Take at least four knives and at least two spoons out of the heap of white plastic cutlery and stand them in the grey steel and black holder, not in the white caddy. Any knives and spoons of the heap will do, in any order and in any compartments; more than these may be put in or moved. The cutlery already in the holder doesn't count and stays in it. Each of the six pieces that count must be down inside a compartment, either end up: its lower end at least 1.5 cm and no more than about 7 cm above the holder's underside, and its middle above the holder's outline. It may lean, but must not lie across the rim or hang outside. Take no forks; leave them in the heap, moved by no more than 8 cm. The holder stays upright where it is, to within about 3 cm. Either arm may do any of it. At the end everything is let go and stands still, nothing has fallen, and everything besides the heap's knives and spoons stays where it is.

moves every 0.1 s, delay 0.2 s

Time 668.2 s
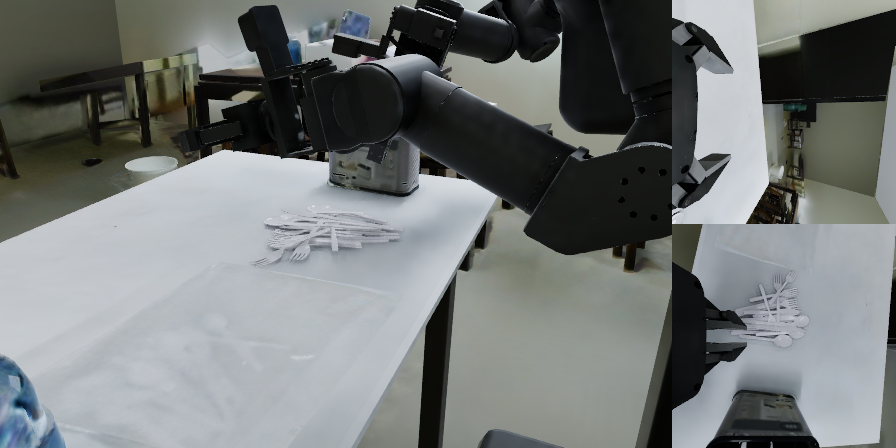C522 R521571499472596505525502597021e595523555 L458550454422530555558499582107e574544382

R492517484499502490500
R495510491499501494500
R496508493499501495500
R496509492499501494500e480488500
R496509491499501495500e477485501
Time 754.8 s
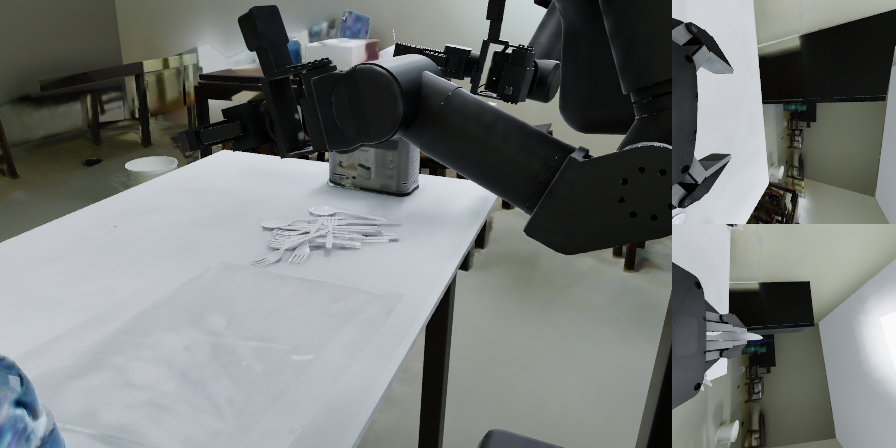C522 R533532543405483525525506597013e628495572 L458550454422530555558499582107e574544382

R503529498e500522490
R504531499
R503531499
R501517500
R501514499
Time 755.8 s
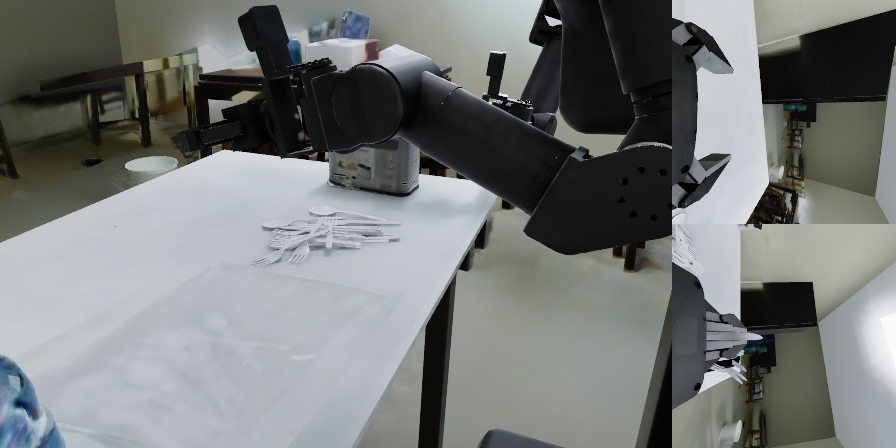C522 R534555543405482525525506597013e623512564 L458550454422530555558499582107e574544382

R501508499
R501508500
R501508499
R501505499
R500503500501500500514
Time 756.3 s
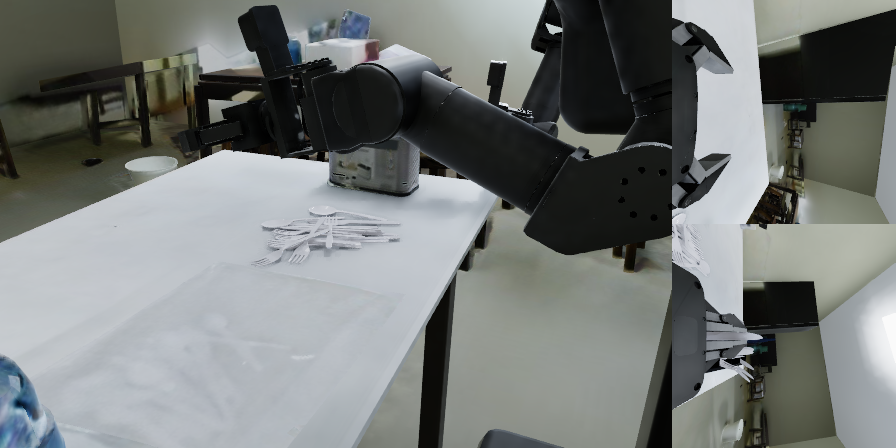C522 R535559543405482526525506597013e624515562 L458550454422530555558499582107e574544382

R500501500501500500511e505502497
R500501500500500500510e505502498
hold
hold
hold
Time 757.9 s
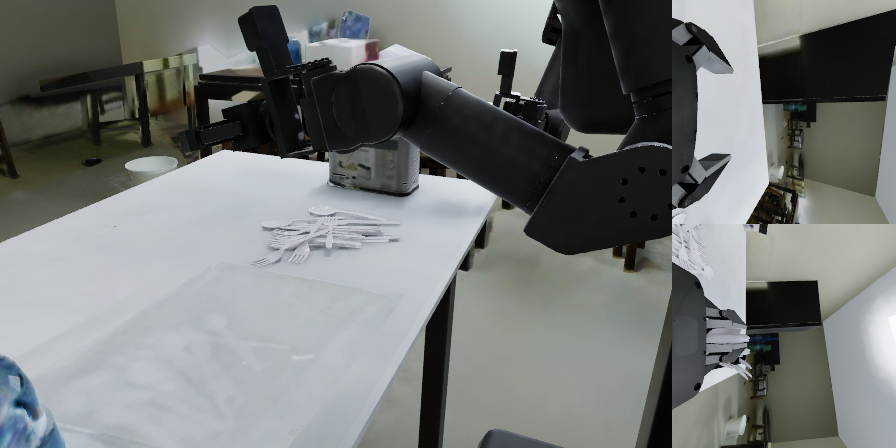C522 R539555541405486526526505596023e629511564 L458550454422530555558499582107e574544382

R508493495494501484540
R508494495495502483537
R508493495495502483525
R508492495495502483513
R507492495495502483500
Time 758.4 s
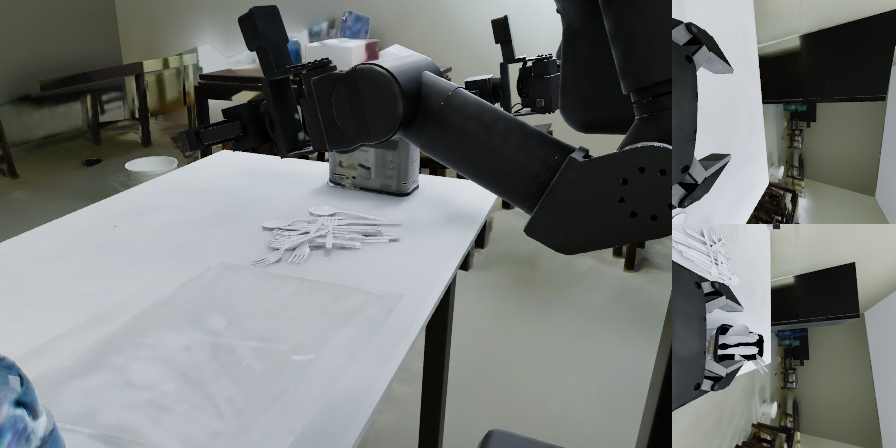C522 R544553538407522530532505595081e637493570 L458550454422530555558499582107e574544382

R506491495495501484500
R505491496496501486500
R505491496496501487500
R503492496497501490500
R502492497498501491500
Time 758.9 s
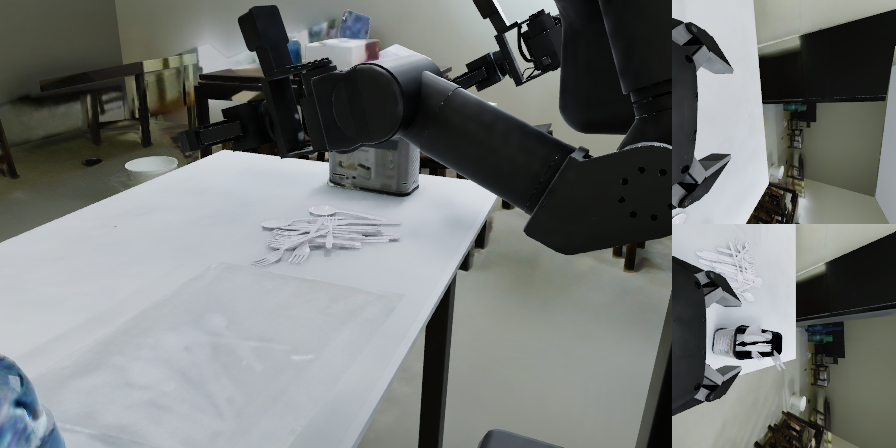C522 R549552536420552530536502593089e641478571 L458550454422530555558499582107e574544382

R504494498497502489500
R503492498497501491500
R499493499499500496500
R498496501
R499498501
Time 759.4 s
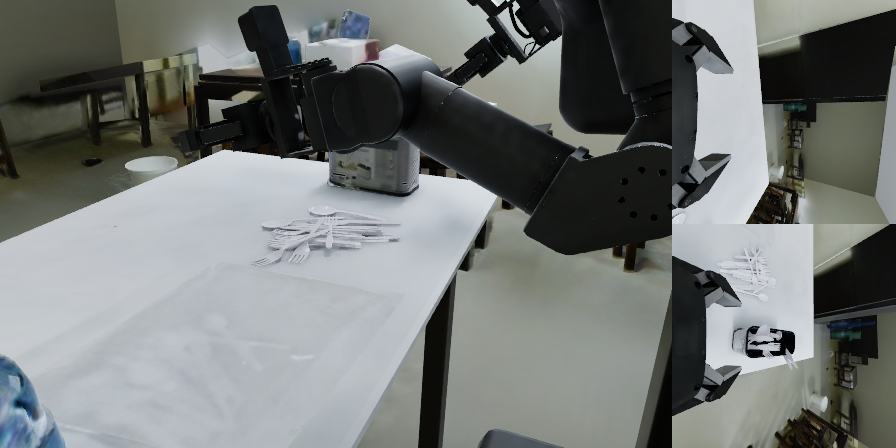C522 R551550535431567528538501592089e643471571 L458550454422530555558499582107e574544382

hold
hold
hold
hold
hold
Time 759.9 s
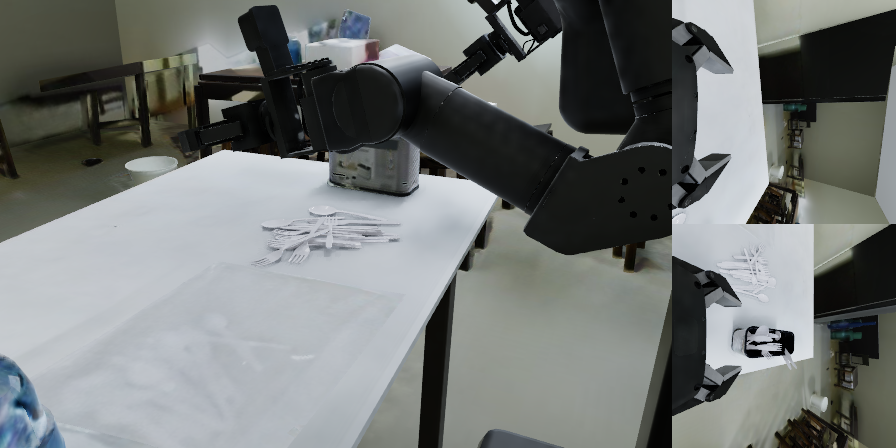C522 R551550535432567528538501592089e643471571 L458550454422530555558499582107e574544382

hold
hold
hold
hold
hold
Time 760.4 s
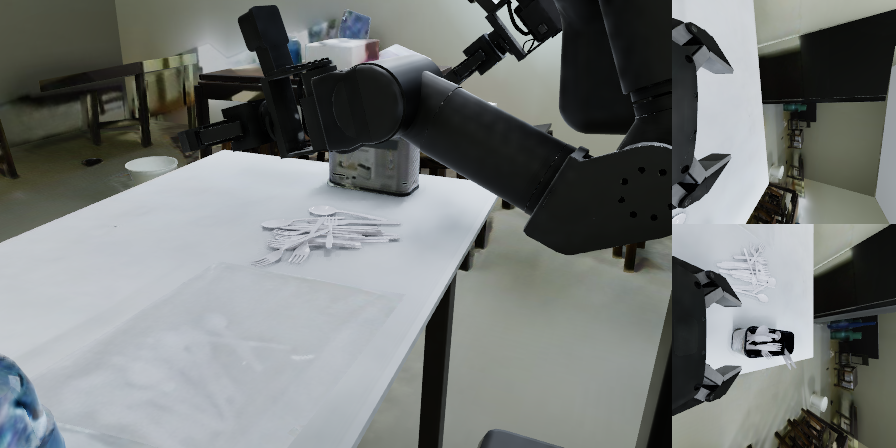C522 R551550535431567528538501592089e643471571 L458550454422530555558499582107e574544382

hold
hold
hold
hold
hold
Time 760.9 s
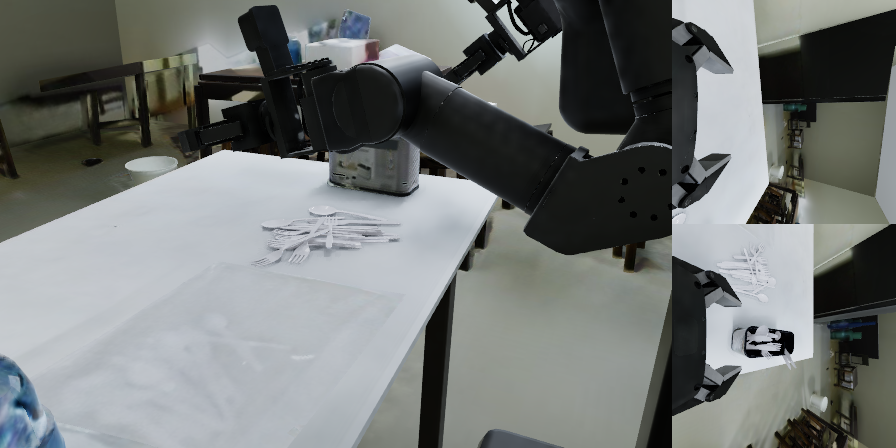C522 R551550535432567528538501592089e643471571 L458550454422530555558499582107e574544382

done
